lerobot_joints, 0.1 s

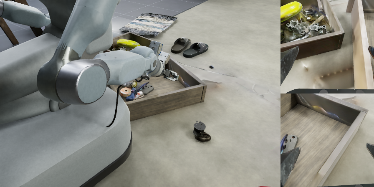R joints -111 70 24 125 9 -23 3, 296 -175 215, 74 18 -65, 24 -97 1, 101. L joints 119 -60 -47 -114 -25 6 15, 302 325 224, 79 -22 -57, -26 -97 1, 101. Camera -429 -732 775, 57 58 -59, 71 -70 0
{"right_j1.pos": -110.9, "right_j2.pos": 70.2, "right_j3.pos": 23.8, "right_j4.pos": 124.8, "right_j5.pos": 8.8, "right_j6.pos": -23.0, "right_j7.pos": 2.5, "right_grip.pos": 100, "left_j1.pos": 118.6, "left_j2.pos": -60.3, "left_j3.pos": -47.2, "left_j4.pos": -114.5, "left_j5.pos": -25.4, "left_j6.pos": 6.2, "left_j7.pos": 15.1, "left_grip.pos": 100}

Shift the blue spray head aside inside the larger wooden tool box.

{"right_j1.pos": -106.3, "right_j2.pos": 68.4, "right_j3.pos": 19.5, "right_j4.pos": 126.3, "right_j5.pos": 6.7, "right_j6.pos": -32.3, "right_j7.pos": 1.1, "right_grip.pos": 100, "left_j1.pos": 118.6, "left_j2.pos": -60.3, "left_j3.pos": -47.2, "left_j4.pos": -114.5, "left_j5.pos": -25.4, "left_j6.pos": 6.2, "left_j7.pos": 15.1, "left_grip.pos": 100}
